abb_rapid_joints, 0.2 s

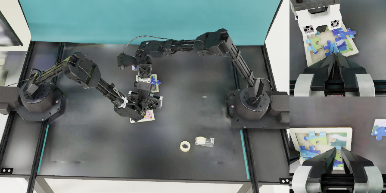R joints -20 38 -12 0 64 -26, 168 4 15, 0 -1 -100, 99 12 0, 7. L joints -13 46 4 -107 -72 42, 86 -17 16, 89 -18 -42, -19 -98 3, 0. Camera -773 -23 1254, 56 1 -83, 3 -100 0
T_ROB_R: MoveAbsJ [-20.2,38.3,-12.2,0.0,64.4,-26.3], vmax, fine, tool0;
T_ROB_R: g_MoveTo 6.9;
T_ROB_L: MoveAbsJ [-12.7,45.8,3.7,-107.2,-71.6,41.6], vmax, fine, tool0;
T_ROB_L: g_MoveTo 0.0;

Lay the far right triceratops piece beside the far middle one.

T_ROB_R: MoveAbsJ [-20.2,37.0,-12.2,0.2,64.0,-26.4], vmax, fine, tool0;
T_ROB_R: g_MoveTo 0.0;
T_ROB_L: MoveAbsJ [-12.8,46.4,4.3,-108.7,-70.9,42.1], vmax, fine, tool0;
